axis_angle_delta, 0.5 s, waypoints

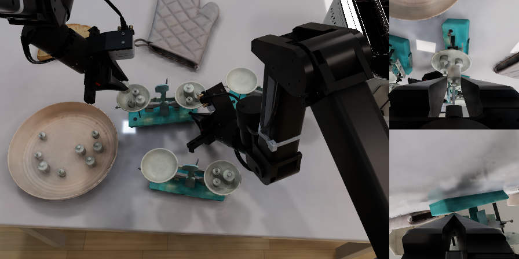R 398 -18 30, 62 64 -45, -61 76 22, 0. L 414 127 145, 0 -57 -82, 100 5 -3, 20. Camera 3 4 711, 47 -3 -88, -4 -100 1

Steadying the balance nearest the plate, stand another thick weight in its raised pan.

right position: -0.9 -0.5 -1.4; rotation: -0.39 0.90 -0.18 3.1
left position: 0.3 0.1 -2.6; rotation: 0.21 -0.84 0.50 1.0; gripper: 1.3
